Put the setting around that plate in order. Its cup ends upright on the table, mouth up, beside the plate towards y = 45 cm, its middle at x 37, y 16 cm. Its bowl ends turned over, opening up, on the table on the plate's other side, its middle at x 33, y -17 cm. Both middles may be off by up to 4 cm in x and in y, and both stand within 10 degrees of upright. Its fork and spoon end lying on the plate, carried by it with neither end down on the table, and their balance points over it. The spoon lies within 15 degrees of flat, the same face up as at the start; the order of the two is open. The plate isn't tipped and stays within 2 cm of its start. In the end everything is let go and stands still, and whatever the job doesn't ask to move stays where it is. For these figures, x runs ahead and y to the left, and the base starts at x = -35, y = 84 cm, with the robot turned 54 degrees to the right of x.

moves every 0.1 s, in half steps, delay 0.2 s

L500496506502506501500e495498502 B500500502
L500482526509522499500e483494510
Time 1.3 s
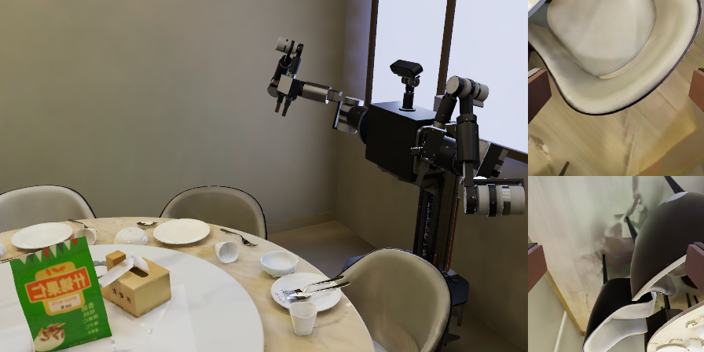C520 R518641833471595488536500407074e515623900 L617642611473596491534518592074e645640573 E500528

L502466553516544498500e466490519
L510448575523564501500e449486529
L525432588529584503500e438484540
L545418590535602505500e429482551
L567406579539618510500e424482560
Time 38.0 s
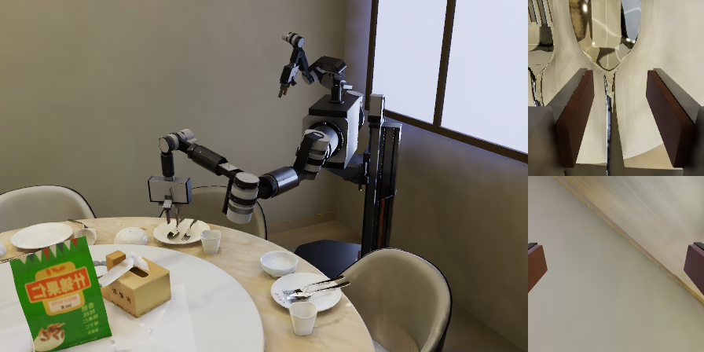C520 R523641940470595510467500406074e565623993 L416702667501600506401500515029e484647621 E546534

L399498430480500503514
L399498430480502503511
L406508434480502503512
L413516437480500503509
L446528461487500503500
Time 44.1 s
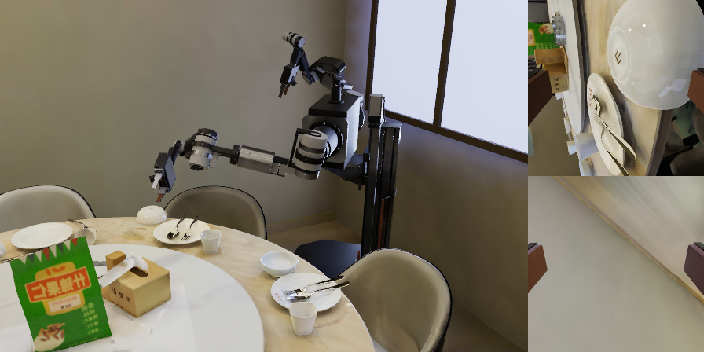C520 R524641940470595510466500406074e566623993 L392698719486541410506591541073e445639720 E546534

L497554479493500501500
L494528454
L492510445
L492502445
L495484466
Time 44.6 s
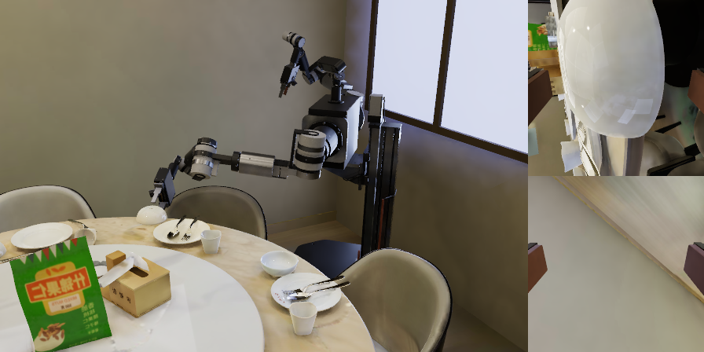C520 R524641940470595510466500406074e566623993 L391711713485536408506593536073e444648720 E546534

L498468486497500501500
L497460492
L499458493497500501500
L498454490495500502486
L497450485493500501486
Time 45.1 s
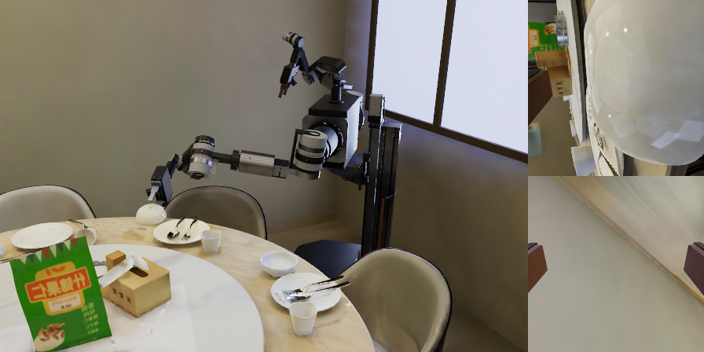C520 R524641940470595510466500406074e565623993 L391704706486535407505594534073e443643712 E546534

L495452475490500502476
L494458468487500503480
L494464459486500502477
L492468453486500502483
L494478459493498501476
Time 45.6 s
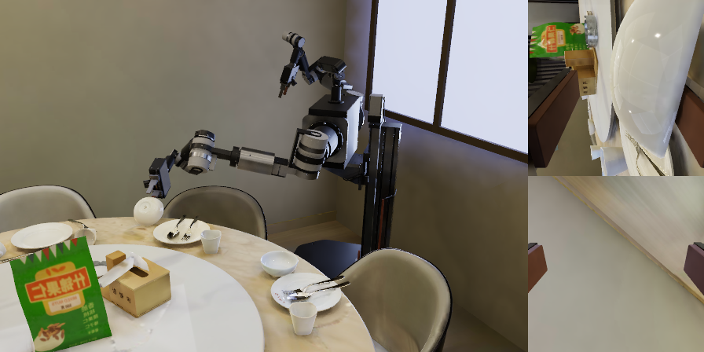C520 R524641940470595510466500406074e565623993 L390692700485526405504597525038e444638709 E546534

L494488463499498502481
L494482472500500500483
L497474479500500500488
L499470488500500500494
L499468497500500500494
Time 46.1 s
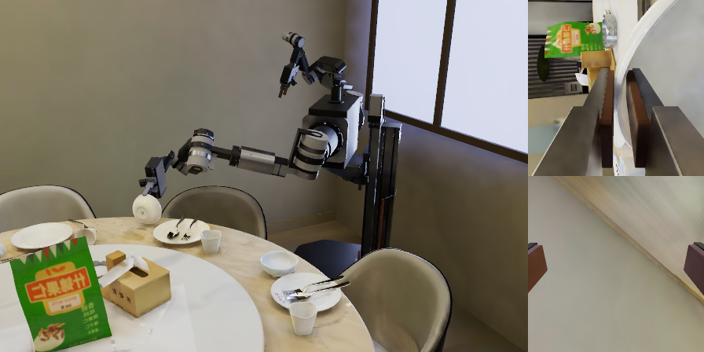C520 R524641940470595510466500406074e565623993 L388686690485521403504598521006e444634702 E546534

L500482500499500502495
L500496500
hold
hold
L499500493510496503495
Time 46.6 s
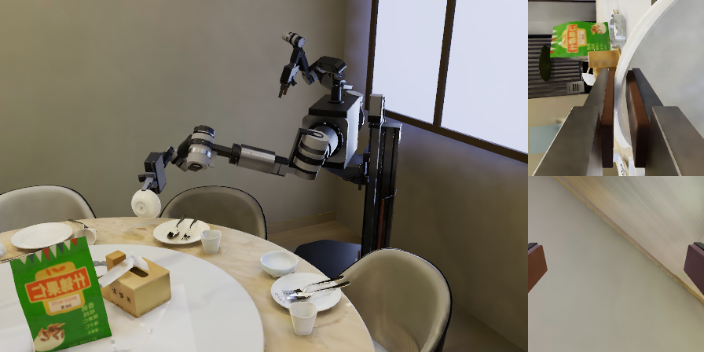C520 R524641940470595510467500406074e565623993 L388681689485521403503598520006e444631699 E546534

L499500488520494506495
L500498478534488508495
L500498469546482512495
L498496461554478516495
L498496456562476518495
L498500454565474517495
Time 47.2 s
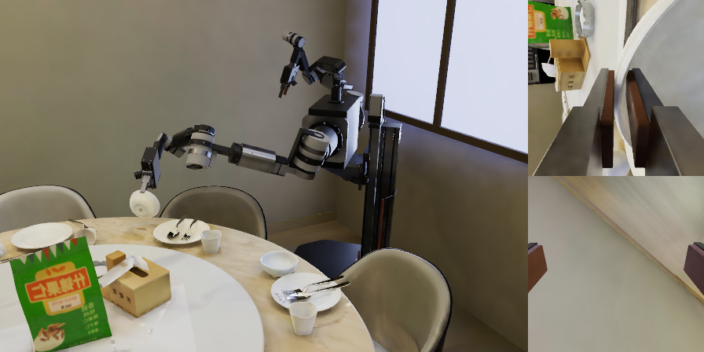C520 R524641940470595510466500406074e566623993 L388681684493548413492587548006e447627688 E546534

L498504454565474517495
L498514454567474518495
L498522454567474518495
L498532454565474517495
L498540454565474517495
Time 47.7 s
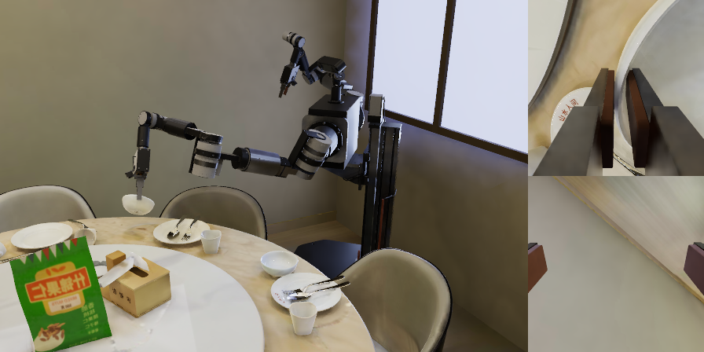C520 R524641940470595510466500406074e566623993 L387684673497590456465540585006e457626657 E546534

L498544454565474517495
L498548454565474517495
L501552458558476514495
L502554461550480512495
L501556476528488507495
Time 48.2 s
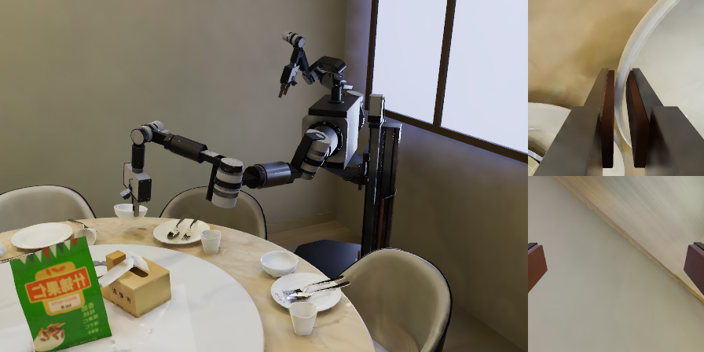C520 R524641940470595510466500406074e566623993 L386695662484598514443479579006e475640629 E546534

L503558490506496501495
L503542499
L503526499
L500512500501500498521
L500504500501500498521
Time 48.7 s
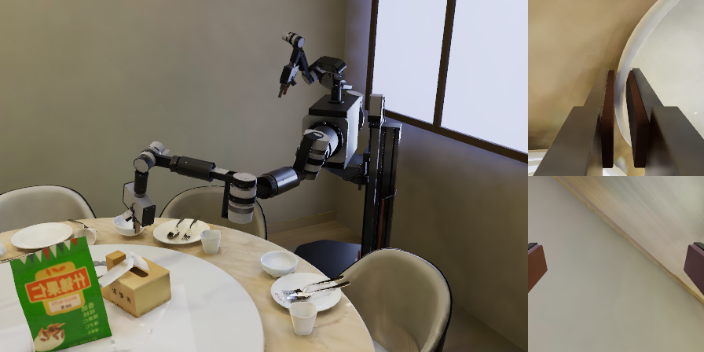C520 R523641940470595510467500406074e565623993 L386707658478593529439464570006e484648620 E546534

L500502500500500500509
hold
hold
hold
hold
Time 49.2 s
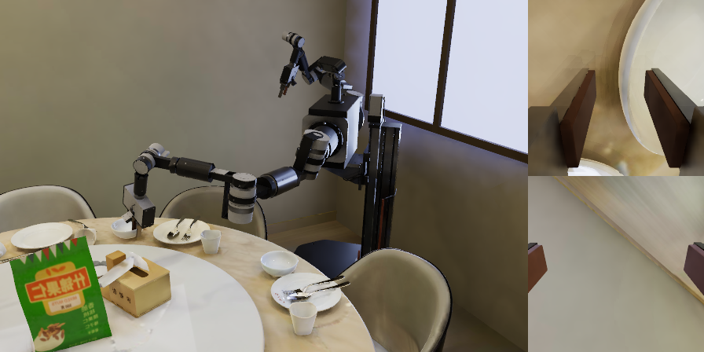C520 R523641940470595510467500406074e565623993 L386708658479593529438464570026e484648620 E546534

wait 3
L503482495
L508464488
L510438485
L511422483
L505410489501500503521
L500402496501500503521
L497422501500500500514
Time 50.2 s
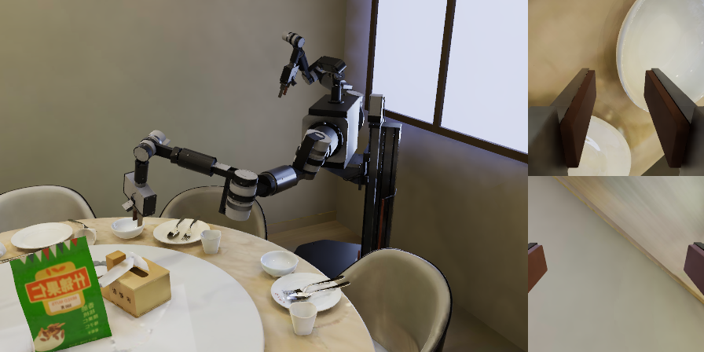C520 R523641940470595510467500406074e565623993 L389694654479593529438464570033e485645620 E546534

L496446503500500500508
L497472501
L500492500
hold
hold
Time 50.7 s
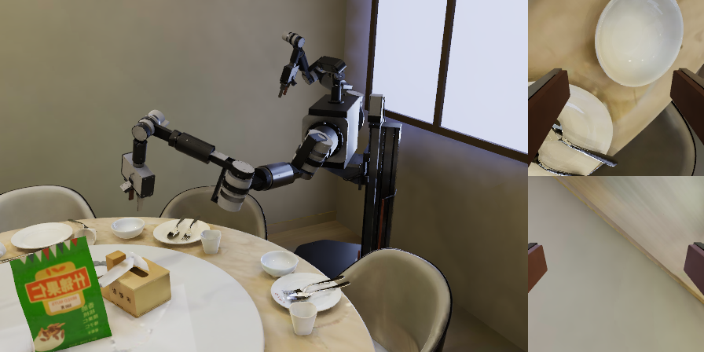C520 R524641940470595510467500406074e565623993 L389679654479593529438464570054e482640623 E546534

hold
hold
hold
hold
hold
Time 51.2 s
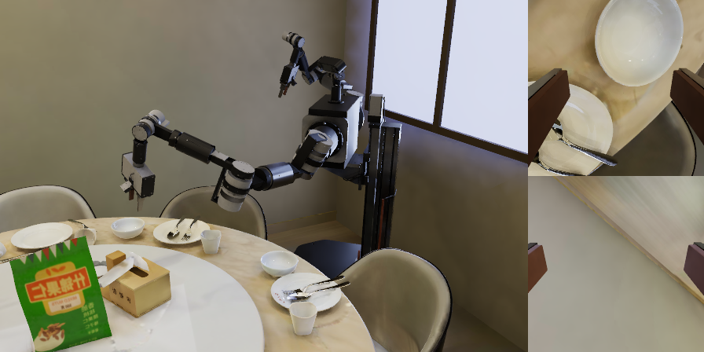C520 R524641940470595510467500406074e565623993 L389679654479593529438464570054e482640623 E546534

hold
hold
hold
hold
hold
